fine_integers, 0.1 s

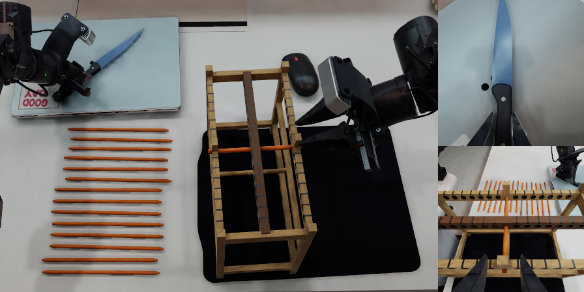R 361 -145 221, -1 86 -51, 100 1 -1, 32. L 620 229 37, 44 -44 -78, -69 -72 2, 19. Camera 0 2 830, 49 -3 -87, -6 -100 1
36071,-14529,22140,-15913,-15899,-8855,3236,62024,22912,3716,25501,-10148,8776,1861

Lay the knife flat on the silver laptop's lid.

35874,-14446,22445,-15810,-15760,-8901,3233,61923,22728,4137,25413,-10153,8787,26
